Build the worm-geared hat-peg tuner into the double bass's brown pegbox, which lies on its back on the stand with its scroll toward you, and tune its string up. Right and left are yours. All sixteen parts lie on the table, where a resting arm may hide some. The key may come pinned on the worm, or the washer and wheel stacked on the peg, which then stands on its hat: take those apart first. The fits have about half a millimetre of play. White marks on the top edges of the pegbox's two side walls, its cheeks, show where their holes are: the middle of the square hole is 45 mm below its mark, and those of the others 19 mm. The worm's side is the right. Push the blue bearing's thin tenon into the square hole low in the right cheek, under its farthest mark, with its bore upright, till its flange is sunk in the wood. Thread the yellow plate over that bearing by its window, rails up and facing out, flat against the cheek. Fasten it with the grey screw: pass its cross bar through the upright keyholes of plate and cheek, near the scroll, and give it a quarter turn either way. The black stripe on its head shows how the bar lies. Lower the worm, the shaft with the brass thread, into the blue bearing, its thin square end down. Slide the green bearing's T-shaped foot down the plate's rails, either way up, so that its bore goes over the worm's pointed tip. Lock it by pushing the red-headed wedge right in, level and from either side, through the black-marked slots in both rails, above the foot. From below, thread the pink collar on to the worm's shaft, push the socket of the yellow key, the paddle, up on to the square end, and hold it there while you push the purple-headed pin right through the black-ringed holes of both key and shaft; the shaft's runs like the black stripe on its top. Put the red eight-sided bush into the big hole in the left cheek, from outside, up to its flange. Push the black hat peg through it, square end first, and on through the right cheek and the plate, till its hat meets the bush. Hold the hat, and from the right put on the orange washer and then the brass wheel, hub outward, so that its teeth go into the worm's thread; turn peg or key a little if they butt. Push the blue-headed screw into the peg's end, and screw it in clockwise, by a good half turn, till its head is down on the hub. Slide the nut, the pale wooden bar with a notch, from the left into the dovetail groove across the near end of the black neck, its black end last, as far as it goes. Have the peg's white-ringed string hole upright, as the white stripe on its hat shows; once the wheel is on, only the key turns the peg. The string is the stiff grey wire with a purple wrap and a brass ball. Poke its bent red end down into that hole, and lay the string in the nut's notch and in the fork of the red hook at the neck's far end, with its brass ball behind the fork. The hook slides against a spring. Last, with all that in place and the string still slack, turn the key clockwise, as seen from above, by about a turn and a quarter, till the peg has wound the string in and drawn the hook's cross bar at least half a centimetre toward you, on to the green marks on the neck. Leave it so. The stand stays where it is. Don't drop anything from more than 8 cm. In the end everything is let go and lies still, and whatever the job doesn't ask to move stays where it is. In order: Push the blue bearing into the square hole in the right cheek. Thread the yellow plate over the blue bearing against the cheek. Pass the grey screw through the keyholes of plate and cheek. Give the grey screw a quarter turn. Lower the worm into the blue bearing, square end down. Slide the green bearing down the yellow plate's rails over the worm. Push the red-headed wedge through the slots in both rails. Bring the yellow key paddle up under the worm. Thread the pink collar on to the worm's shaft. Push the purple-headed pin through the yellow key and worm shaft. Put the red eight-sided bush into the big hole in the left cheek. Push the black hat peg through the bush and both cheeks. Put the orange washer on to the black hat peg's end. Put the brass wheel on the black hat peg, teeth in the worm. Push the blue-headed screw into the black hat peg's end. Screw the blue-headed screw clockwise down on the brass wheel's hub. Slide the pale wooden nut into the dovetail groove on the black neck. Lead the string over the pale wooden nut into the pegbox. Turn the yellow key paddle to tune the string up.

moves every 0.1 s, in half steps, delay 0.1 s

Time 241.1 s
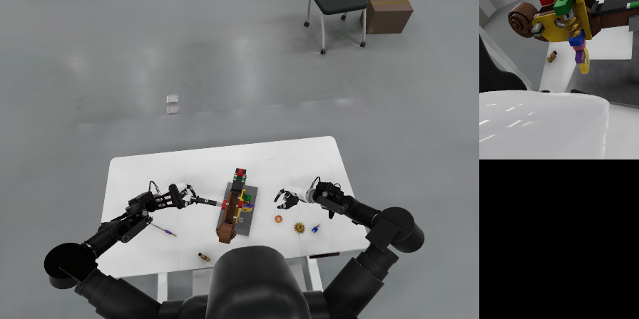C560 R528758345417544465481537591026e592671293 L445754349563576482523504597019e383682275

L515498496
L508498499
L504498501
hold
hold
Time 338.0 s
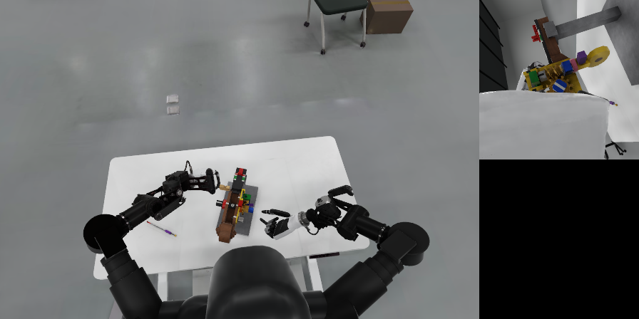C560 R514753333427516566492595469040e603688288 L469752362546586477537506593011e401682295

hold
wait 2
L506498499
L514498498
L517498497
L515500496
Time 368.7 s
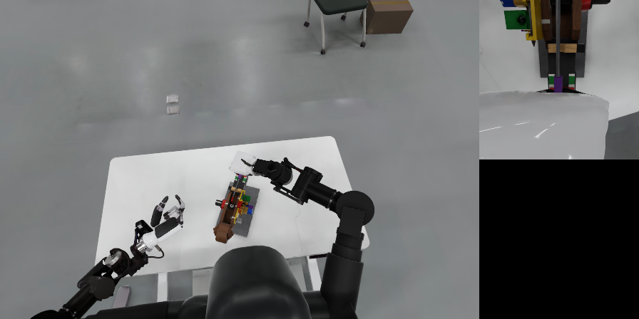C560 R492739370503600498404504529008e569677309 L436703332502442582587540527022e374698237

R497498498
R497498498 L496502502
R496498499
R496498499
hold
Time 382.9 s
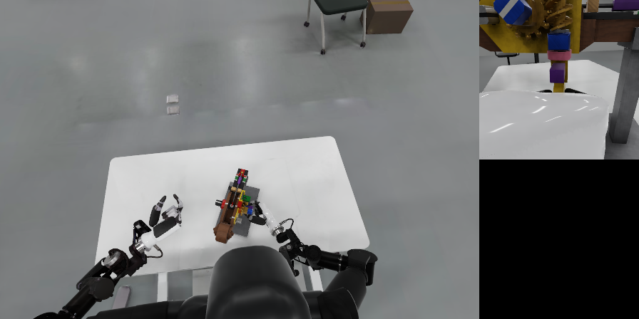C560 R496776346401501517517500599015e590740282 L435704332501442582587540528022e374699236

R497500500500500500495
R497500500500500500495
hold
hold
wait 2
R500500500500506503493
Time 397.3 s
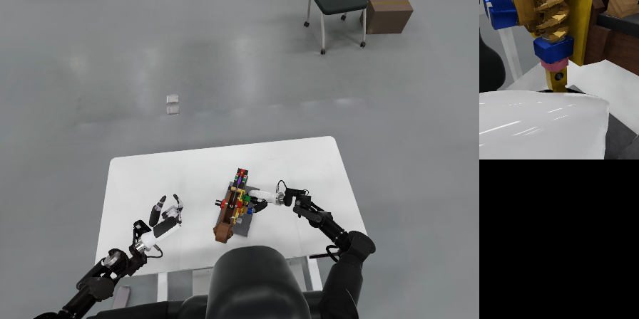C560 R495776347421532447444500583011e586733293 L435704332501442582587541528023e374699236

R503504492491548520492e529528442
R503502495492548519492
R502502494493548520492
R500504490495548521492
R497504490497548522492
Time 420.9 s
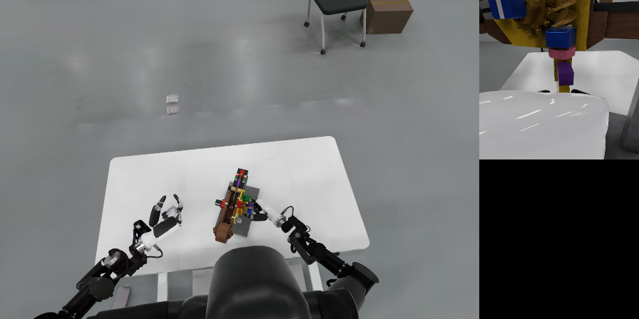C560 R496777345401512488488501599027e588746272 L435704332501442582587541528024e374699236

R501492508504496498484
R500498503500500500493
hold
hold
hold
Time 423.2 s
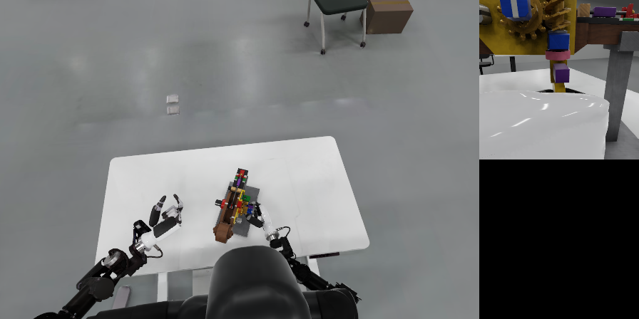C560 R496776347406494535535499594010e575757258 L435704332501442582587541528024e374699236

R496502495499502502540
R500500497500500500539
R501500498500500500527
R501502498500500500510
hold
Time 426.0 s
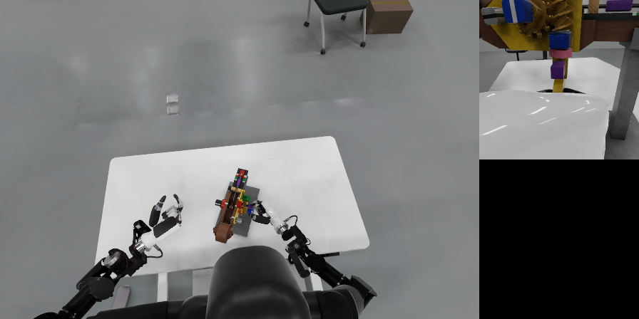C560 R500776346401503510510500599010e585751262 L435704332501442582587541528024e374699236

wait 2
R500500500500504503493
R500500497500508503493
R499500494499512504493
R499500494500514507493
R497500493501516508493
R496500492501516506493
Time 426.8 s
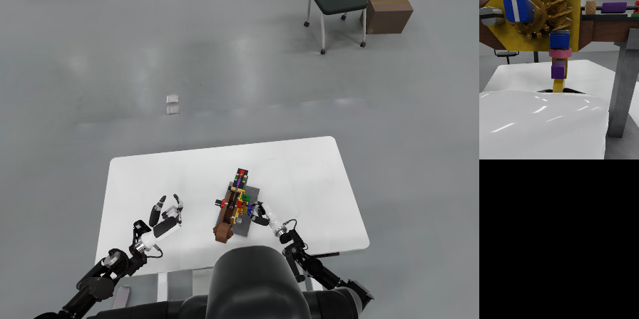C560 R500776345402500519519499598010e583753259 L435704332501442582587541528024e374699236

R496500492500514507493
R496500492500512507493
R496500492501508506493
R495500494500506503493e477512474
R496500495e481510479
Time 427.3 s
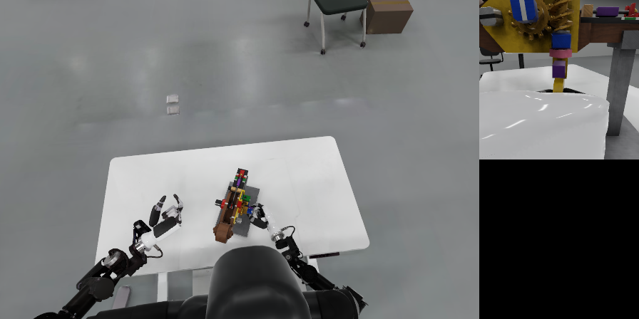C560 R499776345404496529529499596010e579756255 L435704332501442582587541528024e374699236

R495502494
R496502495499500502540
R498502496499500502540
R500500497499500502540
R502500501500502500539
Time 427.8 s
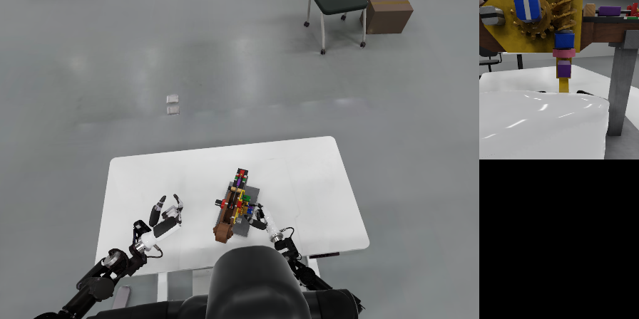C560 R499776344405495530530500595044e577757253 L435704332501442582587541528024e374699236

R502500501500502500527
R500500500500500500511
hold
hold
hold
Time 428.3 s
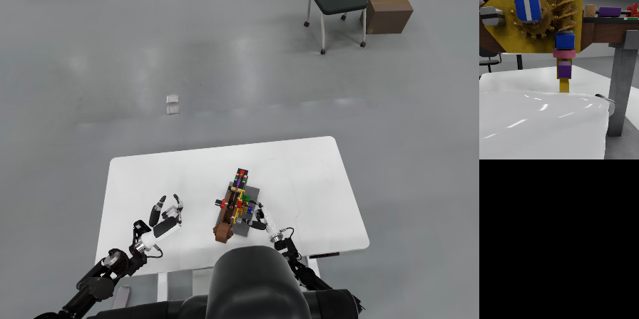C560 R498776344405495530530500595075e577756252 L435704332501442582587541528024e374699236

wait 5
R509498494499488494492
R516494487499476492492
R522490489499472487477
R522492489499472487480
R512494486501480491493
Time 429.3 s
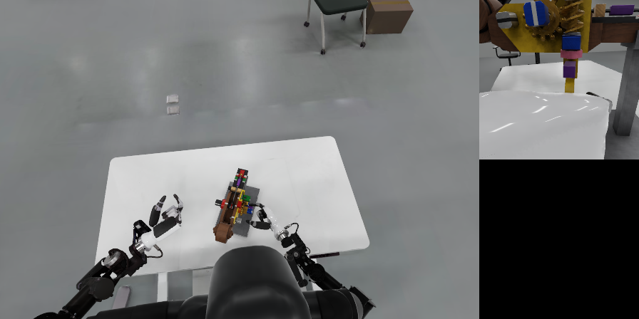C560 R501775341401501514514501599056e584753255 L435704332501442582587541528024e374699236

R503498482503488492500
R498498482501488496500
R504498488499488494500
R506498492502488494500
R501498491502486494500
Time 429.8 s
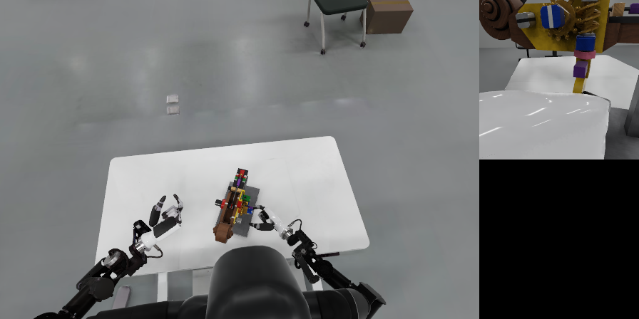C560 R503775337400507502502500600052e590748257 L435704332501442582587541528024e374699236

R501498491499486494500
R500498490499486494500
R498500489502486494500
R495500489501486496500
R494500488501486496500
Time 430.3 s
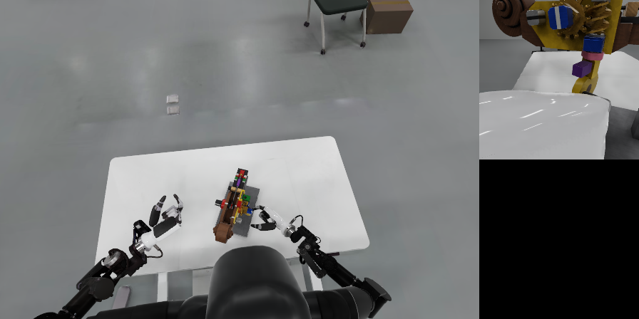C560 R503775336401512491491500600052e594745260 L435704332501442582587541528024e374699236

R494500488501484496500
R492500487501484496500
R489500485501484496500
R489500488501484496500
R488498489501484496500e506486526
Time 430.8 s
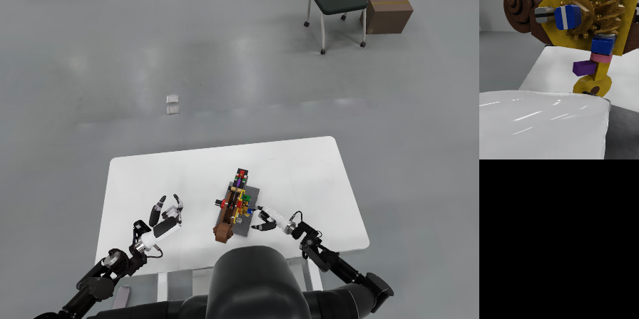C560 R503775335403516481480499598052e595743264 L435704332501442582587541528024e374699236

R486498488501484496500
R485498487501482496500
R482498487500482497500
R480498486500482497500
R485496487501488498500
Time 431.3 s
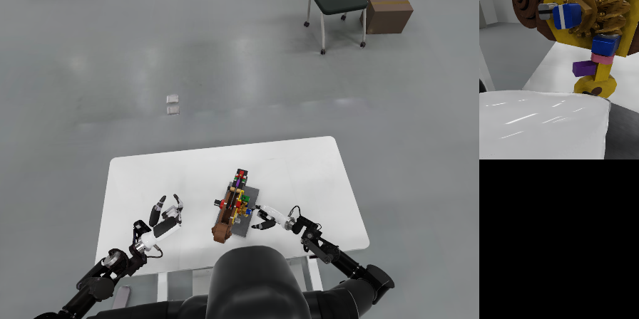C560 R502775335407522471470500595052e596740269 L435704332501442582587541528024e374699236

R486496488500494500500
R500496486
R511496481
R509498484
R505502493
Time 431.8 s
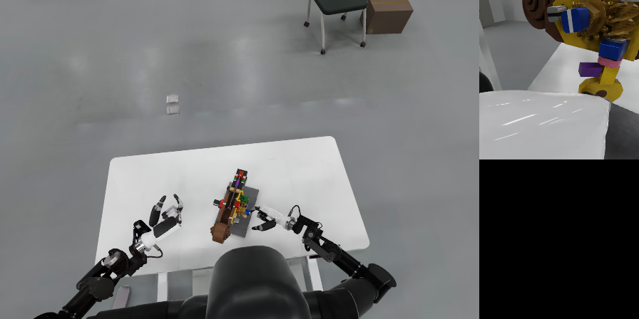C560 R503774332408522467466499594052e597739270 L435704332501442582587541528024e374699236

hold
hold
hold
R500500497499498502530
R500500497499498502530
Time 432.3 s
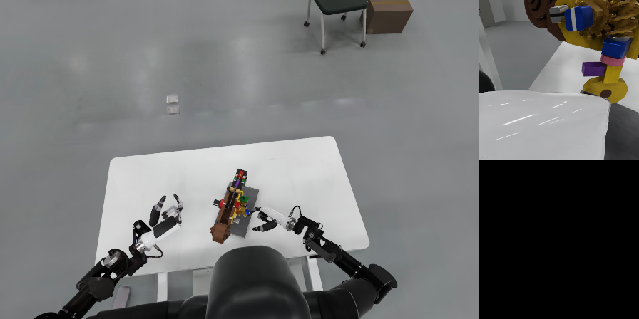C560 R503774332408522466466500594057e598739269 L435704332501442582587541528024e374699236

R502502501500500500514
hold
hold
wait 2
R499498512500502500500
R497498525500504500500
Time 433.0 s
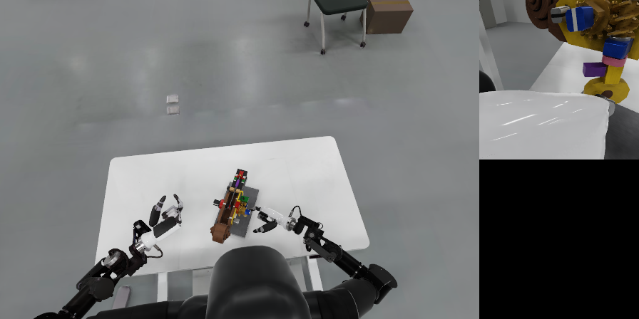C560 R503775332408521466466500594075e598739269 L435704332501442582587541528024e374699236

R495494528500504503500
R493492527500504503500
R493494527499504502500
R493494527499504502500
R495494518
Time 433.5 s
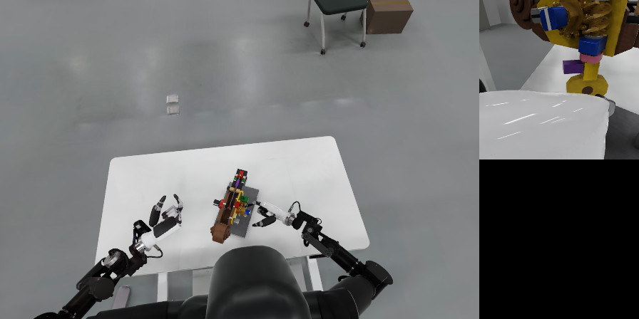C560 R503774339407520470469500595075e595740272 L435704332501442582587541528024e374699236

R496494517502502501500
R496496519
R495496521500504500500
R495494518
R495494514
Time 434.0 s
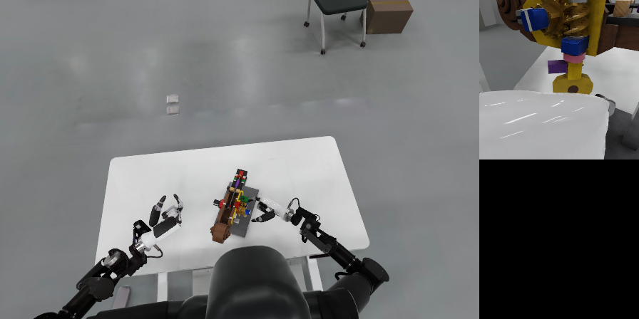C560 R502774343406520472472500596075e593741275 L435704332501442582587541528024e374699236

R493496510500502503500
R488498506
R487500505
R488500506
R490498507
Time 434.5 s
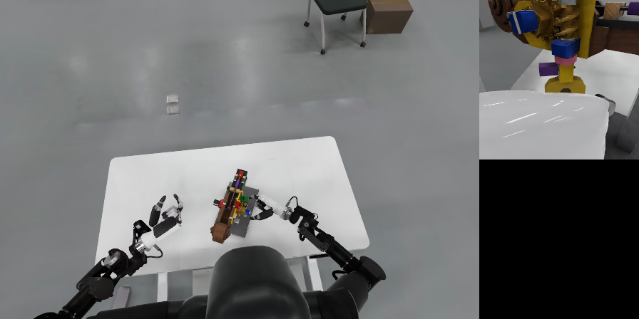C560 R500774345406519474473500596075e592741276 L435704332501442582587541528024e374699236

R491498506
R492500501
R491500499
R491500499
R491500499
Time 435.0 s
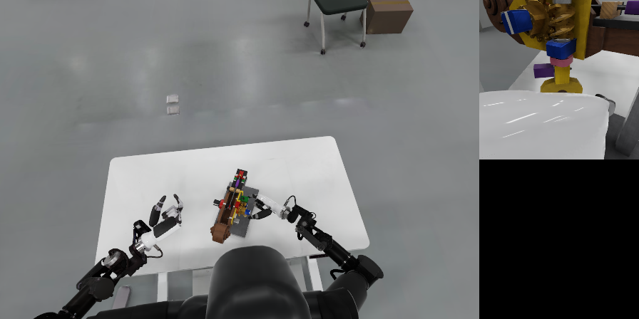C560 R499774346405519474473500596075e590742277 L435704332501442582587541528024e374699236

R491500499
R491500499
R491498499
R491498499
R491498499
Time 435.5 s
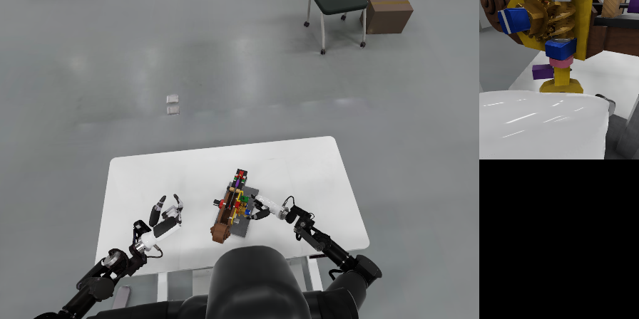C560 R497774346405519474473500596076e590743277 L435704332501442582587541528024e374699236

R491498496
R491500496
R490500498
R491500499
R496498499
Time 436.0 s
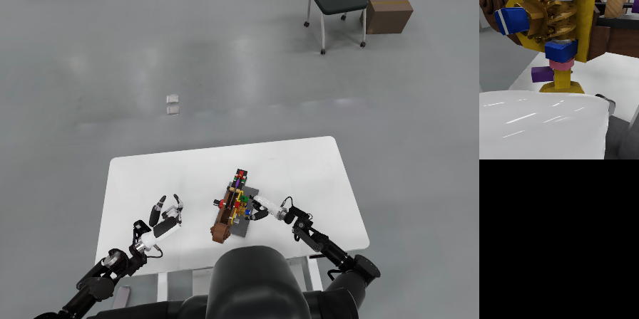C560 R495774345405519474473500596076e589743277 L435704332501442582587541528024e374699236

hold
hold
hold
R497498500500502500483
R498498499500502500483
R498500499500500500484
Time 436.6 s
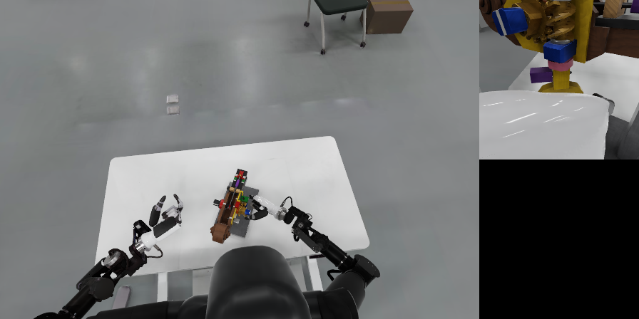C560 R495774345405519474474500597067e589743277 L435704332501442582587541528024e374699236

R500502500500500500491
hold
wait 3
R501500498499508504486
R501500498498516506486
R500502497499524509486
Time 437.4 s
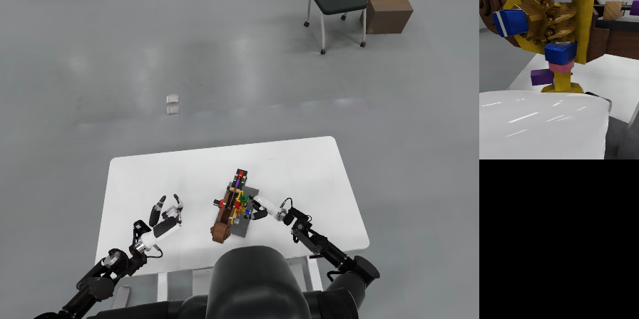C560 R495774345404518478477499597057e588745276 L435704332501442582587541528024e374699236

R500502497498528510490
R499502494497532515490
R499502494498534516490
R499502494498534516490
R498502496498534516490
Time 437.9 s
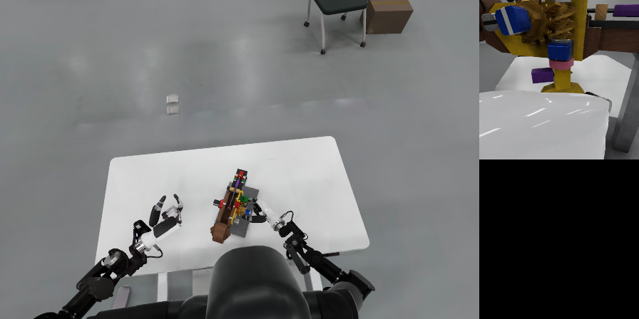C560 R495774345400507505505498600057e584751266 L435704332501442582587541528024e374699236

R496502495500530514490
R496502495501526513490
R496502495500520510490
R498502496500518507490
R497502498499510504490
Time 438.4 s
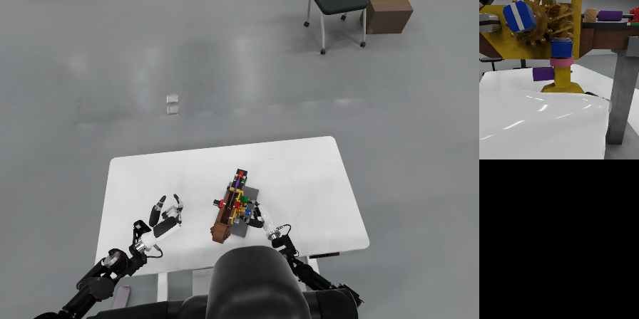C560 R495774345404497529529499596057e576757257 L435704332501442582587541528024e374699236

R497502498
R498502499500500500526
R500502500500500500526
R500500500500500500515
hold
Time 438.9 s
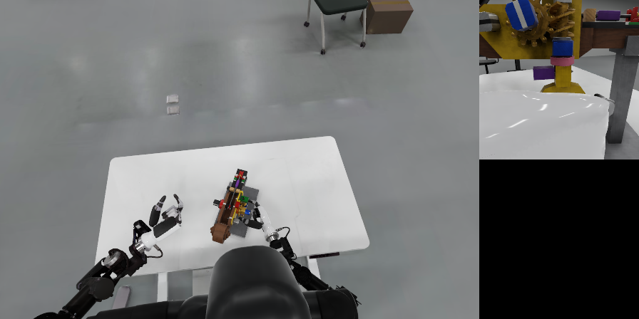C560 R495774345405496532532499595074e575757255 L435704332501442582587541528024e374699236

hold
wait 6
R530502489
R558502480
R586504497496504495500
R598500518495506489500
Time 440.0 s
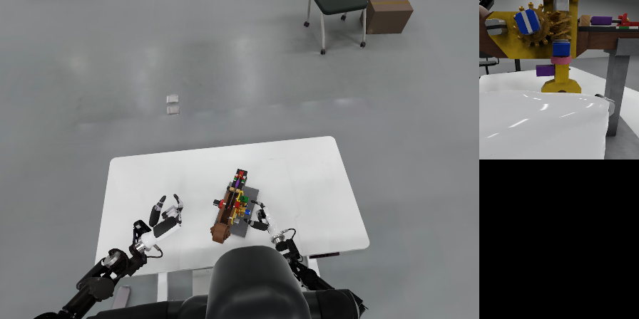C560 R502774343406495533533500595075e579755252 L435704332501442582587541528024e374699236

R599490548496510488500e537480504
R594486569496514485500e524486522
R581484569496516488500
R579480573498516489500
R568484563499514492500
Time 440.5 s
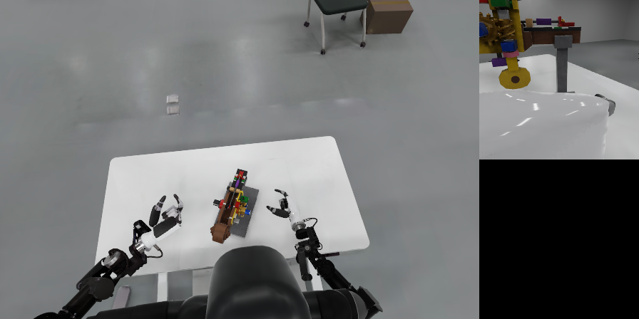C560 R527771357410506544544501590075e588751255 L435704332501442582587541528024e374699236

R561482555500514493500
R534490531501508496500
R509494511
hold
hold
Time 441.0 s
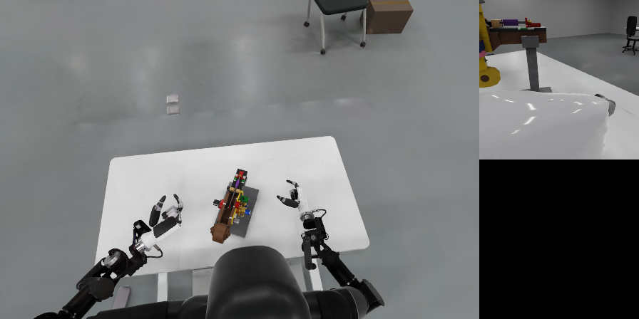C560 R536769365414510551551499586075e589749260 L435704332501442582587541528024e374699236

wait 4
L510516500510502514500
L519532501519502525500
L521542505527500534492
L527548507533500540492
L530554509535500544492
L533556509538500547495
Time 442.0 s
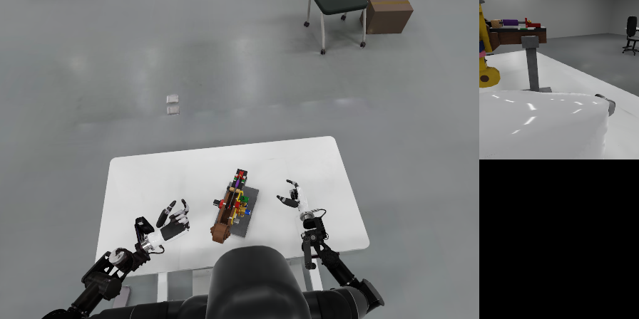C560 R536769366414510551551499586075e589749260 L441715332523430567572559537018e375710239

L533558509540502548495
L534558507538502547500
L534558507538500547500
L534560507537502548500
L534558507537502548500e508518527
